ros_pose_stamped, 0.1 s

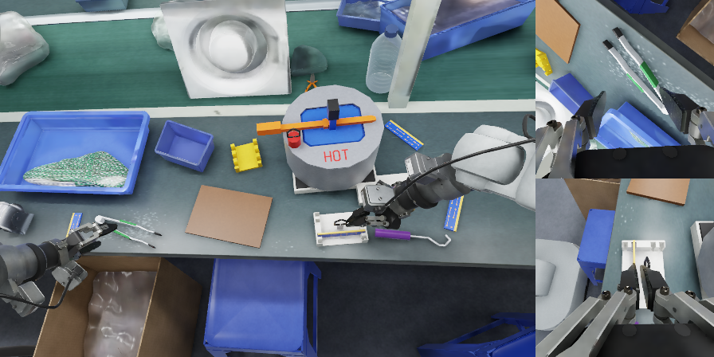R 416 -24 85, -8 63 -78, 99 14 1, 9. L 366 516 92, 55 -20 -81, -46 73 -50, 61. Camera 141 34 850, 44 15 -89, 8 -99 -12
right_pose: {position: {x: 0.4165, y: -0.0237, z: 0.0849}, orientation: {x: -0.617, y: -0.712, z: -0.223, w: 0.249}}
right_gripper: {position: 0.0091}
left_pose: {position: {x: 0.3659, y: 0.5156, z: 0.0917}, orientation: {x: -0.308, y: 0.900, z: -0.194, w: 0.239}}
left_gripper: {position: 0.0606}

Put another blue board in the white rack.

right_pose: {position: {x: 0.4157, y: -0.0235, z: 0.0853}, orientation: {x: -0.616, y: -0.713, z: -0.223, w: 0.250}}
left_pose: {position: {x: 0.3727, y: 0.5526, z: 0.0884}, orientation: {x: -0.247, y: 0.927, z: -0.149, w: 0.239}}
left_gripper: {position: 0.0603}
